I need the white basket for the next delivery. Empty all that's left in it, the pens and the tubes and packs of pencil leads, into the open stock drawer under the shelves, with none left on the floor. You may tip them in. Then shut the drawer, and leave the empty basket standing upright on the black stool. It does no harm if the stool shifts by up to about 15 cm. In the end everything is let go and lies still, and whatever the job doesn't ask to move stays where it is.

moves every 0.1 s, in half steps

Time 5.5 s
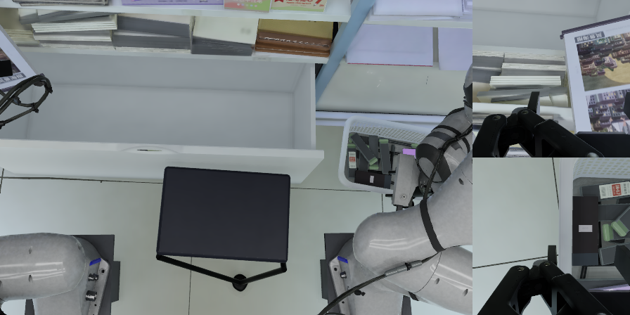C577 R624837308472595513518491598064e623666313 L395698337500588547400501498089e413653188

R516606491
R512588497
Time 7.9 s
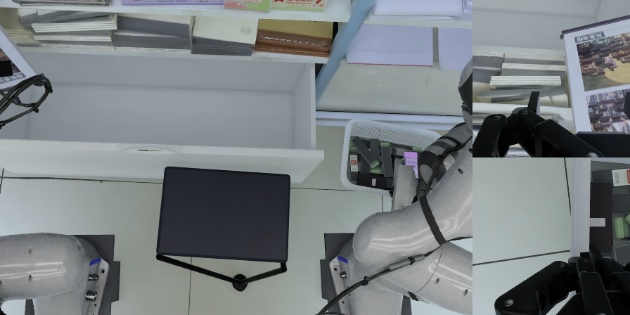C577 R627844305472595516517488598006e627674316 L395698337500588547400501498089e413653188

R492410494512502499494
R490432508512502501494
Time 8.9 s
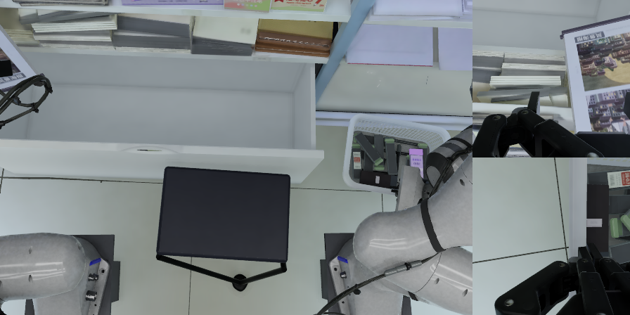C577 R626833305473594522517482597003e625663311 L395698337500588547400501498089e413653188

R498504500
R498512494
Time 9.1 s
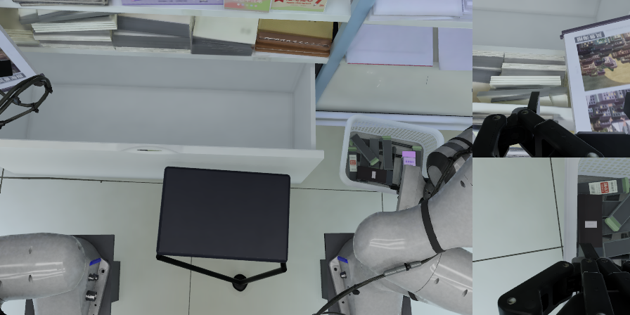C577 R627832306473593523517481597000e625662310 L395698337500588547400501498089e413653188

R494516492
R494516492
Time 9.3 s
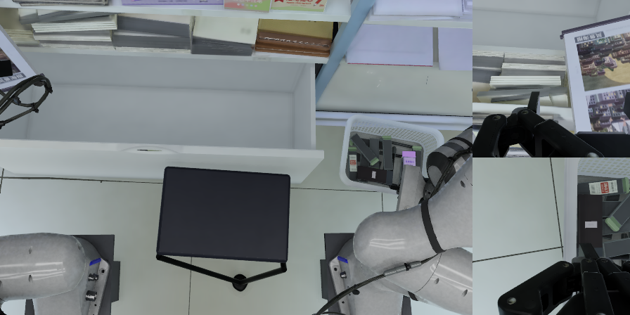C577 R626833306473593523517481597000e625662310 L395698337500588547400501498089e413653188

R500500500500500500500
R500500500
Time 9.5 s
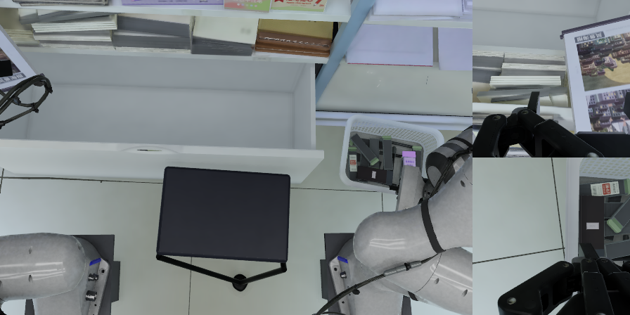C577 R626833306473593523517481597000e625662310 L395698337500588547400501498089e413653188

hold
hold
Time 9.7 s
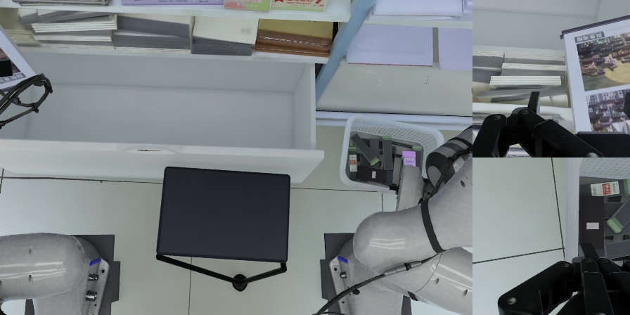C577 R626833306473593523517481597000e625662310 L395698337500588547400501498089e413653188

R502498502500500500540
R502498502500500500540
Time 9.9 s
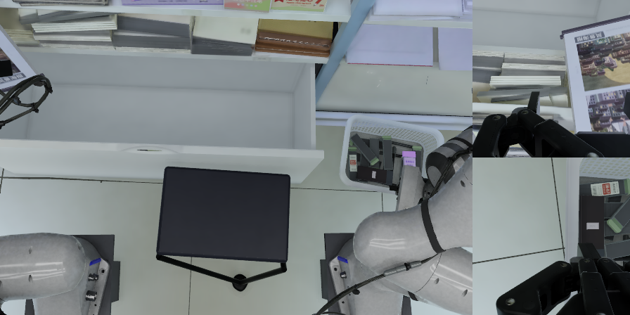C577 R626833306473593523517481597007e625662310 L395698337500588547400501498089e413653188

R502498502500500500540
R502498502500500500540
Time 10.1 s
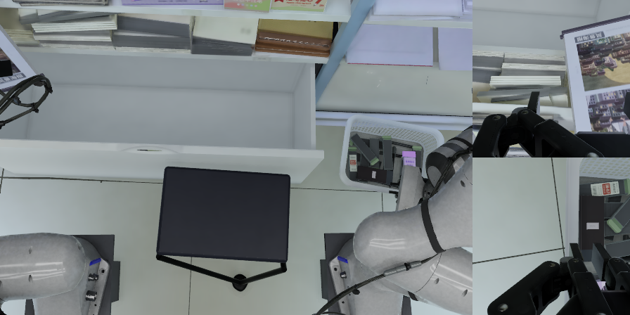C577 R626833306473593523517481597024e625662310 L395698337500588547400501498089e413653188

R502498502500500500540
R502498502500500500535
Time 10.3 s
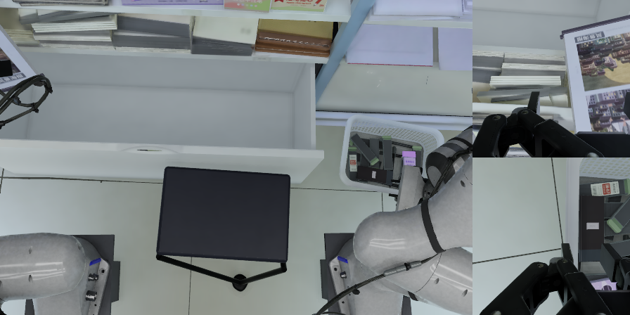C577 R626833306473593523517481597042e625662310 L395698337500588547400501498089e413653188

R502498502500500500526
R502498502500500500518
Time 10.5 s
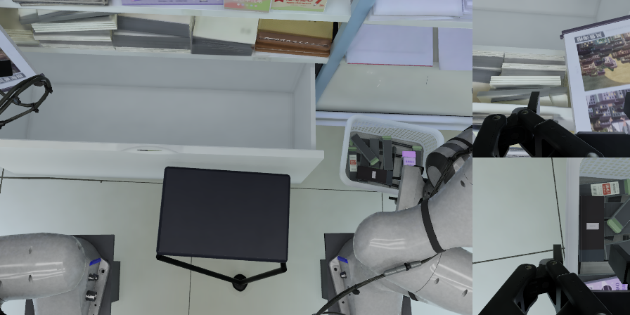C577 R626833306473593523517481597058e625662310 L395698337500588547400501498089e413653188

R502498502500500500510
hold
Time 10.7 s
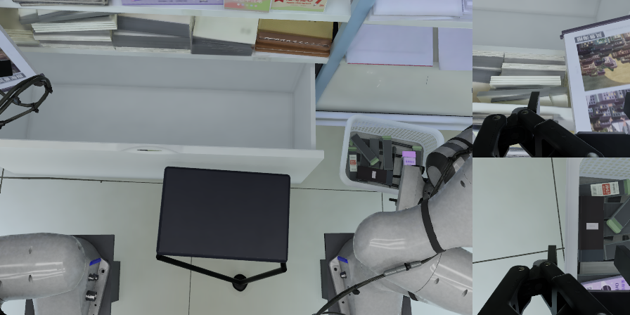C577 R626833306473593523517481597064e625662310 L395698337500588547400501498089e413653188

hold
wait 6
R502516504492502502500
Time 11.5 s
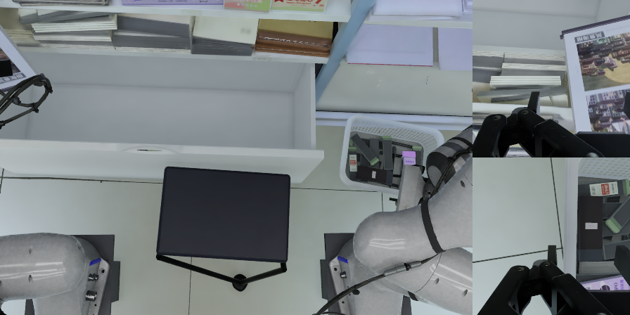C577 R626832306472593523517481597064e625662310 L395698337500588547400501498089e413653188

R503530512486502503500
R505558514482502503500
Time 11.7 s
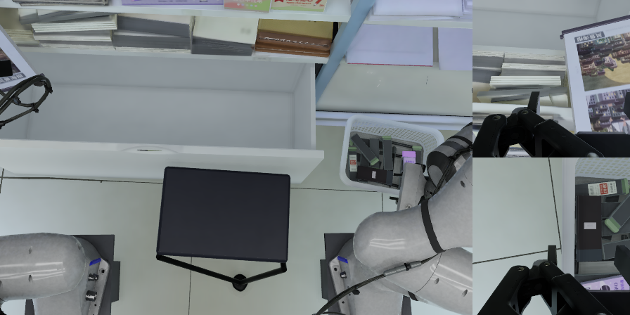C577 R627833307472593522518483597064e625663310 L395698337500588547400501498089e413653188

R503586512480500501500
R500596502482498501500
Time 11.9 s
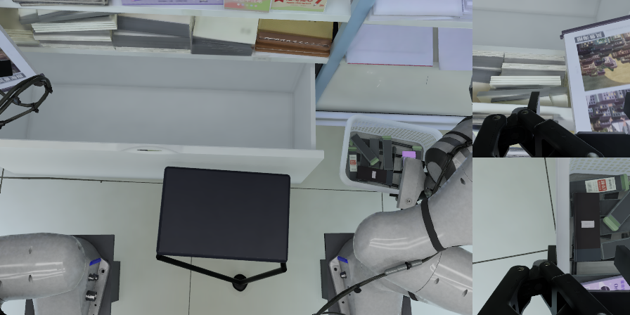C577 R627836310471594520519485597064e625666312 L395698337500588547400501498089e413653188

R496598492484498499500
R495586488488498499500
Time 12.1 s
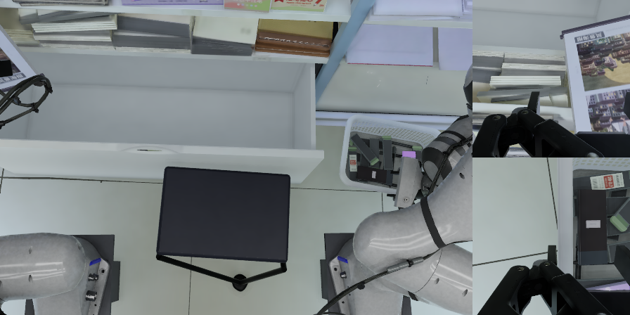C577 R627842310470594518519488597064e626671315 L395698337500588547400501498089e413653188

R497572488490498498500
R496552492492498498460
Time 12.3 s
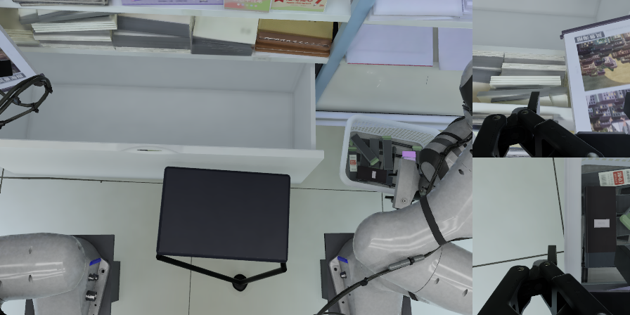C577 R627846309470594516519489598063e627675317 L395698337500588547400501498089e413653188

R496536496494500496460
R496524496494500496460
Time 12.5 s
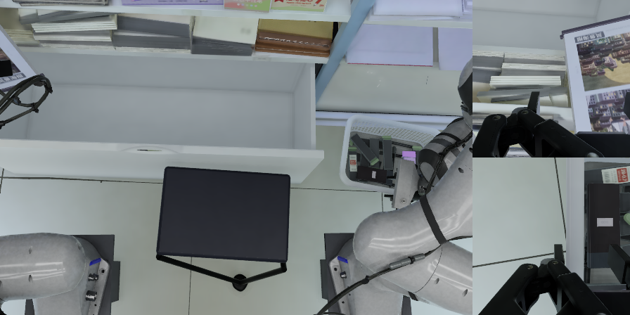C577 R627847309470594516519490598048e627677317 L395698337500588547400501498089e413653188

R496520496494500496460
R494518496496498496460
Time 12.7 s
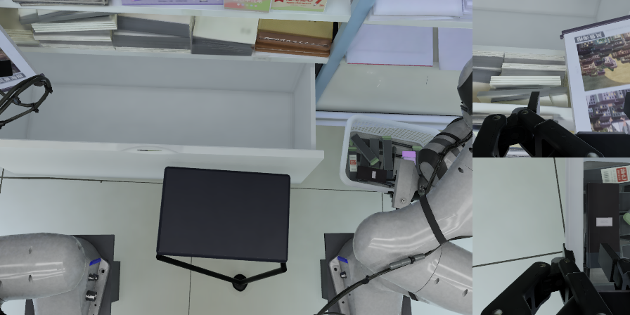C577 R628847309470594516519489598030e627677318 L395698337500588547400501498089e413653188

R494518494494500496466
R494516494496498498475
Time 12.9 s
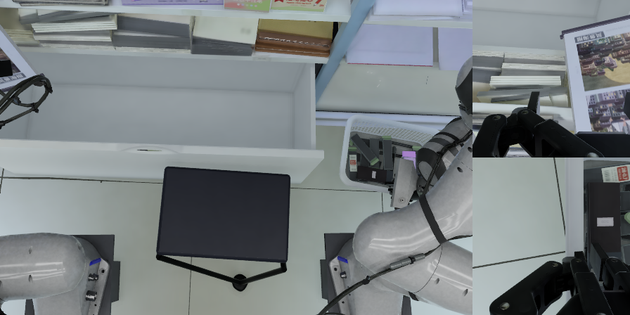C577 R627848309470594515519490598012e627678318 L395698337500588547400501498089e413653188

R496512494496498498484
R500508500498498498493
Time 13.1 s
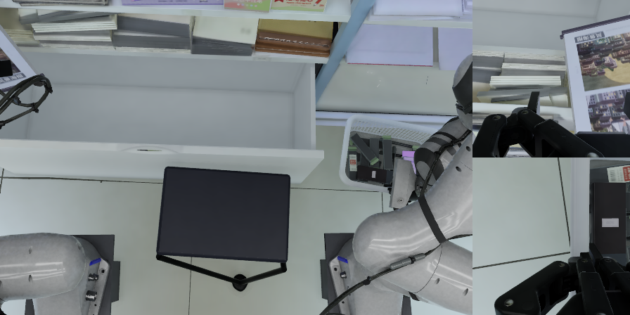C577 R627849308471595514518491598006e626678319 L395698337500588547400501498089e413653188

R500506500500498500494
R500506500500500500494
R500506500
R500506500
R500506500
R500506500
R500506500
R500506500
R500494500502500500494
R500482500504500498494
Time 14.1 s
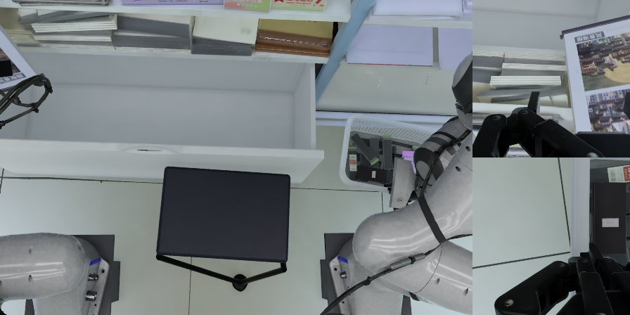C577 R627849308471595514518491598006e626678319 L395698337500588547400501498089e413653188

R500458500508500498494
R500436500512500499494
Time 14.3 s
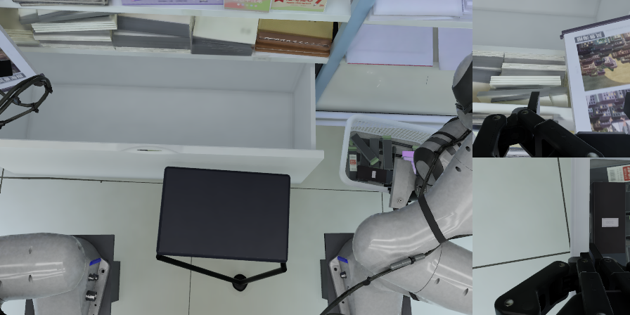C577 R627848308472595514519491598006e626678319 L395698337500588547400501498089e413653188

R500412500516498499494
R500394502518498497494
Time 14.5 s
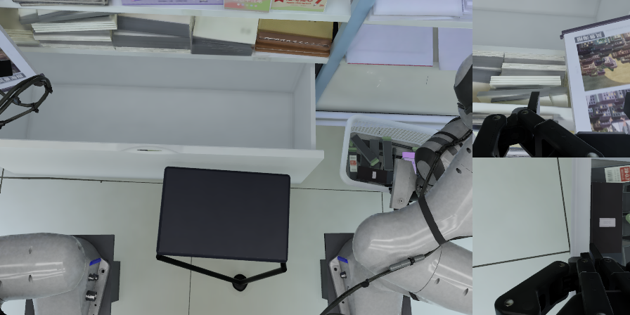C577 R627845308472595515518490598006e625675317 L395698337500588547400501498089e413653188

R502406504518500499494
R500422506516500499494
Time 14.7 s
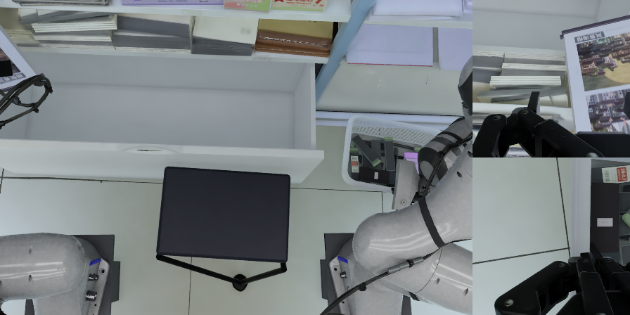C577 R627841307473595516518489598006e625671316 L395698337500588547400501498089e413653188

R500442510514500501494
R498456510514500501494
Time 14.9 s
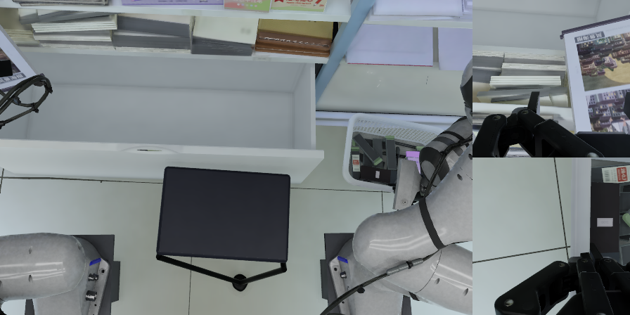C577 R627839307473595517518488598006e624668315 L395698337500588547400501498089e413653188

R500464508512500501494
R500466508512498501494
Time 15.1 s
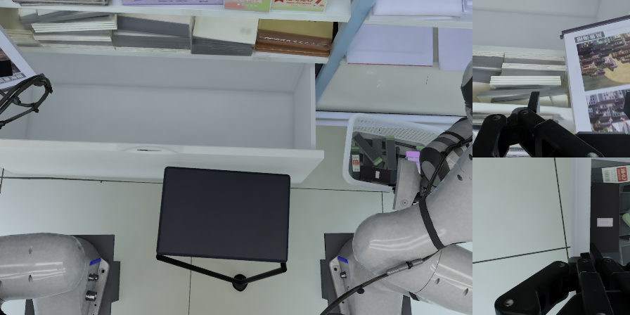C577 R627838307473595517518487598006e624668314 L395698337500588547400501498089e413653188

R502468510512500501494
R503472512510500500494
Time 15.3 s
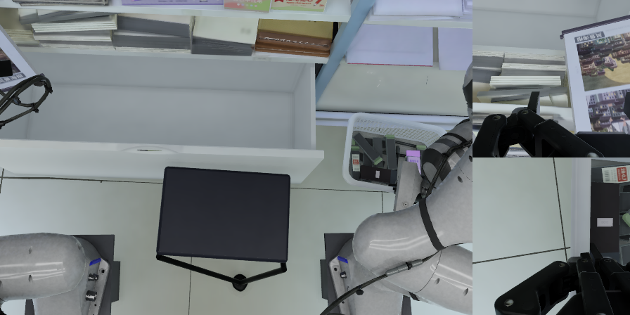C577 R626836307473594519517485597006e624666313 L395698337500588547400501498089e413653188

R503480512508500500494
R504490508
